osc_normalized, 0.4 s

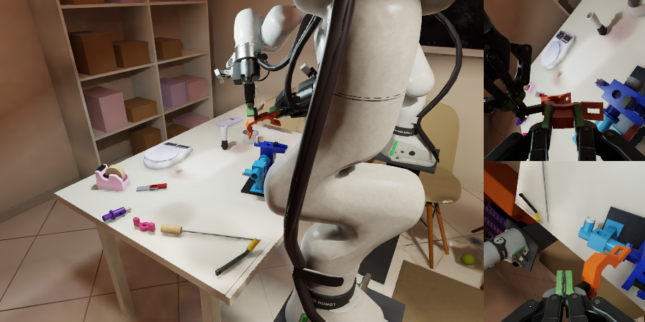R 410 115 299, -34 46 -82, 39 -73 -56, 0. L 347 52 292, 86 3 -51, -36 -67 -64, 24. Camera -104 936 642, 49 -73 -48, -83 -55 -1

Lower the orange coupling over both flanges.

[0.006, 0.003, -0.004, -0.002, -0.010, -0.006, 0.99, -0.002, 0.004, -0.006, -0.002, 0.006, -0.001, 1.00]
